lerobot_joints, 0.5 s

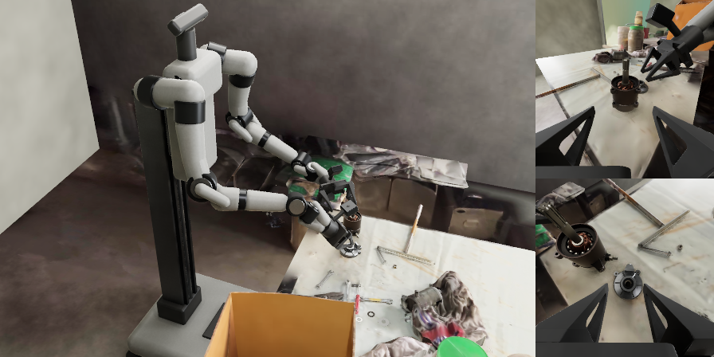R joints -9 14 -26 -86 -4 34 -31, 578 -21 59, 44 54 -71, 77 -64 -2, 53. L joints 16 22 -2 -88 9 -16 -43, 522 135 68, 70 -69 -18, -71 -71 1, 89. Torso joints 720. Base. Camera 901 -1438 1274, -32 76 -56, 92 39 0
{"right_j1.pos": -8.6, "right_j2.pos": 14.4, "right_j3.pos": -26.0, "right_j4.pos": -86.3, "right_j5.pos": -4.4, "right_j6.pos": 34.0, "right_j7.pos": -31.2, "right_grip.pos": 59, "left_j1.pos": 16.1, "left_j2.pos": 22.1, "left_j3.pos": -2.2, "left_j4.pos": -88.1, "left_j5.pos": 8.7, "left_j6.pos": -16.3, "left_j7.pos": -42.9, "left_grip.pos": 99, "t1.pos": 720.0, "forward.pos": 0.0, "left.pos": 0.0, "turn_left.pos": 0.0}

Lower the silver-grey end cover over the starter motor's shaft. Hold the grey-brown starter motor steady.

{"right_j1.pos": -9.1, "right_j2.pos": 11.7, "right_j3.pos": -25.9, "right_j4.pos": -81.4, "right_j5.pos": -6.1, "right_j6.pos": 31.3, "right_j7.pos": -31.2, "right_grip.pos": 60, "left_j1.pos": 13.2, "left_j2.pos": 17.8, "left_j3.pos": -2.2, "left_j4.pos": -80.1, "left_j5.pos": 7.4, "left_j6.pos": -21.4, "left_j7.pos": -44.4, "left_grip.pos": 99, "t1.pos": 720.0, "forward.pos": -0.2, "left.pos": 0.0, "turn_left.pos": 0.0}
